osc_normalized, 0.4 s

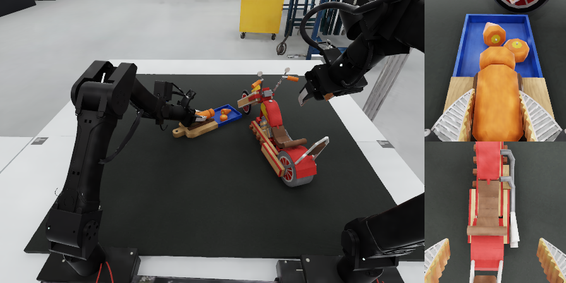R 300 -230 283, 47 16 -87, 33 -94 1, 68. L 556 84 49, 52 -72 -45, -81 -59 2, 34. Camera -195 -3 566, 75 4 -66, 4 -100 -1

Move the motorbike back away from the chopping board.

[0.000, -0.001, 0.001, 0.000, 0.000, 0.000, -0.52, -0.001, 0.000, 0.002, 0.002, -0.005, 0.008, 0.99]
